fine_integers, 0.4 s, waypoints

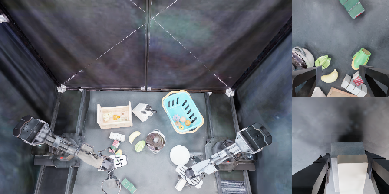R -159 -220 23, -16 11 -98, -61 -79 1, 33. L -76 130 160, 12 -30 -95, -19 93 -32, 64. Camera -222 9 1248, 43 -1 -90, 2 -100 2
-15927,-21962,2304,-29108,9856,2898,3292,-7565,13039,15965,-3205,30008,-4771,6380

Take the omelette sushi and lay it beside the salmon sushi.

-12162,-15382,9085,-29619,8187,3130,0,-7565,13039,15959,-3202,30008,-4770,6380
